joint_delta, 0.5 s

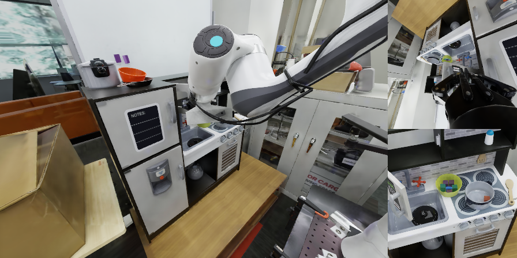R joints -17 -6 34 -129 -60 141 94, 609 92 270, 61 -42 -67, 57 82 1, 10. Camera 204 456 479, 67 -56 -48, -66 -75 -5

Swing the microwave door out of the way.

R478545493545448505506501
